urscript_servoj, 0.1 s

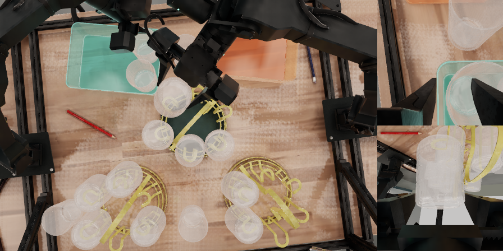R joints -26 118 118 -63 -48 -64, 91 21 265, -54 59 -60, -68 -73 -11, 71. L joints 54 123 102 -53 29 57, 298 81 124, -13 -52 -85, -97 23 0, 29. Camera 0 9 799, 4 -1 -100, -11 -99 1
servoj([-0.4475, 2.0548, 2.0523, -1.0980, -0.8464, -1.1180]) # right
rq_move(28) # right
servoj([0.9506, 2.1385, 1.7851, -0.9246, 0.5045, 0.9959]) # left
rq_move(161) # left

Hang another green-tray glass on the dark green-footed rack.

servoj([-0.4465, 2.0531, 2.0483, -1.0862, -0.8473, -1.1026]) # right
rq_move(73) # right
servoj([0.9519, 2.1376, 1.7765, -0.9175, 0.5046, 0.9950]) # left
rq_move(158) # left
